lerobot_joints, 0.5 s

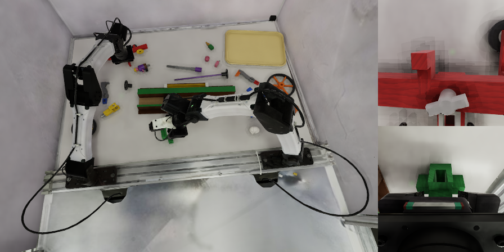R joints 67 121 85 -26 -14 -27, 157 72 47, -5 50 -87, -99 -12 0, 56. L joints -16 151 131 -49 -9 -23, 578 270 19, 40 6 -91, 16 -99 0, 46. Camera -145 5 885, 36 -2 -93, -9 -100 -2
{"right_j1.pos": 67.0, "right_j2.pos": 121.5, "right_j3.pos": 84.6, "right_j4.pos": -26.3, "right_j5.pos": -13.9, "right_j6.pos": -26.6, "right_grip.pos": 59, "left_j1.pos": -15.8, "left_j2.pos": 150.7, "left_j3.pos": 131.5, "left_j4.pos": -48.7, "left_j5.pos": -9.4, "left_j6.pos": -22.6, "left_grip.pos": 49}

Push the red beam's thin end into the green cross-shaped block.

{"right_j1.pos": 67.0, "right_j2.pos": 121.5, "right_j3.pos": 84.7, "right_j4.pos": -26.3, "right_j5.pos": -13.9, "right_j6.pos": -26.6, "right_grip.pos": 60, "left_j1.pos": -16.4, "left_j2.pos": 151.7, "left_j3.pos": 132.1, "left_j4.pos": -47.1, "left_j5.pos": -9.5, "left_j6.pos": -22.5, "left_grip.pos": 43}
